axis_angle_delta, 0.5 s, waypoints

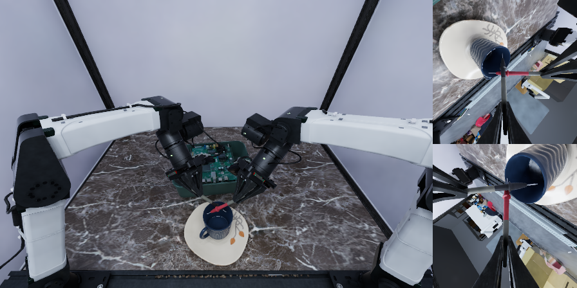R 152 -49 192, -50 61 -62, -4 -73 -69, 7. L 175 54 185, -55 -45 -70, -23 -73 64, 7. Camera -86 2 578, 76 1 -65, 0 -100 -1

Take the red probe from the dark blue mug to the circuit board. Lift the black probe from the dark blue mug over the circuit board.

right position: 2.9 -3.6 1.6; rotation: -0.06 0.04 -1.00 13.4; gripper: 0.0
left position: 3.9 2.8 1.9; rotation: -0.14 -0.04 0.99 17.2; gripper: 0.0
